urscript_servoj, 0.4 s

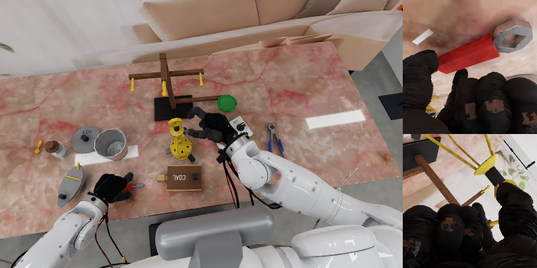R joints -88 -37 49 -124 -10 15 -19, 409 -51 252, 21 96 -17, -98 21 -3, 34, tips 8 -122 201, 6 -171 199, 8 -122 130, 21 -121 123, 31 -118 111. L joints 115 -35 -67 -108 58 1 5, 307 213 15, -3 -50 -87, 100 -6 0, 36, tips -12 118 190, -12 170 193, -1 122 125, 9 123 120, 18 125 100. Camera 78 -32 914, 40 -7 -91, -17 -99 0
servoj([-1.5376, -0.6515, 0.8618, -2.1561, -0.1719, 0.2683, -0.3354]) # right
rq_move(165) # right
set_thumb([0.008, -0.122, 0.201]) # right
set_index([0.006, -0.171, 0.199]) # right
set_middle([0.008, -0.122, 0.130]) # right
set_ring([0.021, -0.121, 0.123]) # right
set_little([0.031, -0.118, 0.111]) # right
servoj([2.0116, -0.6066, -1.1729, -1.8795, 1.0144, 0.0225, 0.0790]) # left
rq_move(158) # left
set_thumb([-0.012, 0.118, 0.190]) # left
set_index([-0.012, 0.170, 0.193]) # left
set_middle([-0.001, 0.122, 0.125]) # left
set_ring([0.009, 0.123, 0.120]) # left
set_little([0.018, 0.125, 0.100]) # left

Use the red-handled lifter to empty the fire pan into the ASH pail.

rq_move(156) # right
servoj([2.0036, -0.6070, -1.1693, -1.8707, 1.0148, 0.0116, 0.0818]) # left
rq_move(255) # left
set_thumb([-0.002, 0.126, 0.187]) # left
set_index([-0.006, 0.161, 0.189]) # left
